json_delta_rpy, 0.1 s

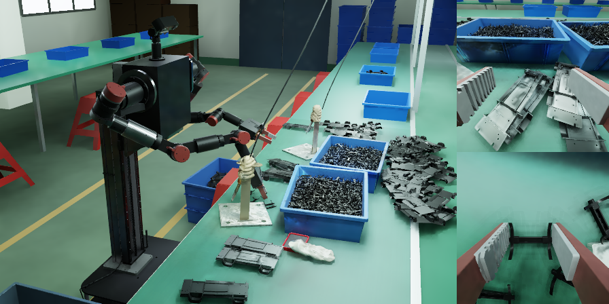R 456 66 19, 41 13 -90, 30 -95 0, 40. L 394 395 160, 93 -3 -36, -3 -100 0, 70. Camera 943 -1740 894, -32 88 -34, 94 34 0

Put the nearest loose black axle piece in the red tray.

{"right": {"position": {"x": -8.9, "y": -8.9, "z": 15.1}, "rotation": {"roll": 0.1, "pitch": -0.1, "yaw": 0.4}, "grip": 0.00}}
